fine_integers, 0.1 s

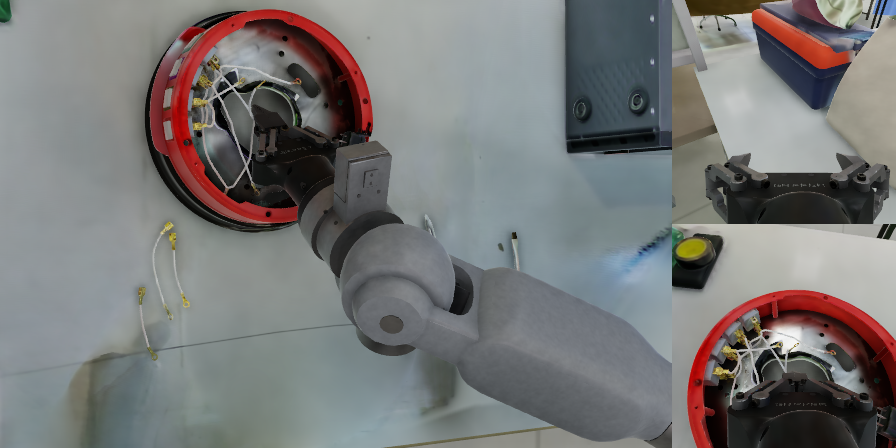R 533 -111 31, 56 11 -82, 20 -98 0, 0. L 298 585 153, 70 -40 -59, -49 -87 2, 102. Camera 435 202 896, -2 -43 -90, 1 -90 43
53275,-11073,3138,-29252,-3020,-9245,0,29827,58538,15285,25232,-6464,12645,10180

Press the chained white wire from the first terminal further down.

52902,-10603,3894,-29296,-2981,-9154,0,29827,58538,15285,25232,-6464,12645,10180
